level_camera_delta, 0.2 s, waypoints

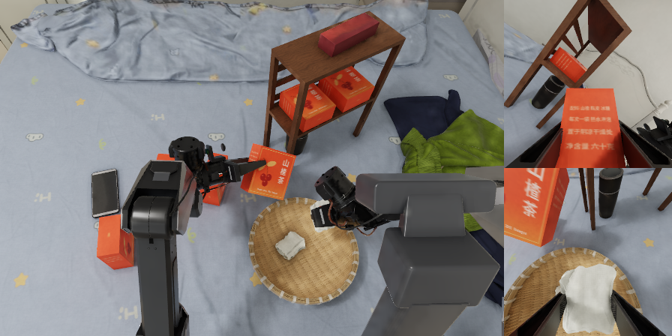R 190 718 323, -21 91 36, 95 11 29, 43. L 26 662 437, 91 14 39, 37 -69 -62, 49. Camera 876, 2 85 53, 100 -2 0

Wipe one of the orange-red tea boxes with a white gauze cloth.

R501527489490487487457 L498502502500500500457
